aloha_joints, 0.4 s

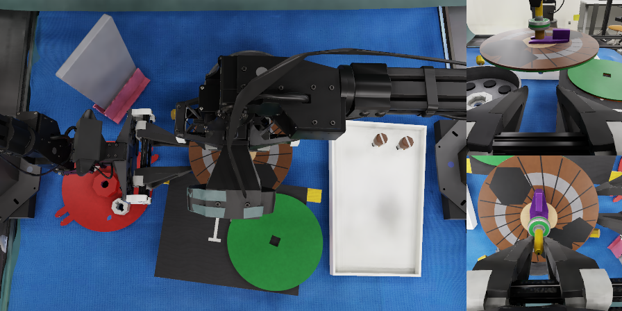R joints -1 23 -25 -1 92 -91, 5 -4 226, 0 -2 -100, 3 100 -2, 9. L joints 1 15 66 0 -87 0, -1 79 140, 0 -100 0, -100 0 0, 30. Camera -141 -7 792, 21 2 -98, 1 -100 -2
[0.010, 0.260, 1.152, 0.001, -1.520, 0.008, 0.44, -0.010, 0.408, -0.429, -0.014, 1.606, -1.587, 0.13]

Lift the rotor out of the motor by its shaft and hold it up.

[0.010, 0.261, 1.150, 0.001, -1.519, 0.008, 0.43, -0.002, 0.403, -0.444, -0.014, 1.609, -1.606, 0.00]
